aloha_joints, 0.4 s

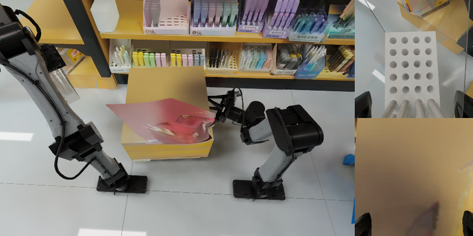R joints 12 100 21 83 -55 89, 307 -68 165, 39 92 4, 8 1 -100, 84. L joints 38 93 133 -93 0 0, 263 477 393, 47 37 -80, 61 -79 0, 76. Camera -166 40 857, 50 3 -87, 5 -100 0
[0.660, 1.629, 2.317, -1.618, -0.001, -0.004, 0.77, 0.218, 1.751, 0.375, 1.443, -0.956, 1.559, 0.85]

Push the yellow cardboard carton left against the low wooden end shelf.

[0.660, 1.629, 2.317, -1.618, -0.001, -0.004, 0.70, 0.300, 1.787, 0.419, 1.437, -1.017, 1.536, 0.86]
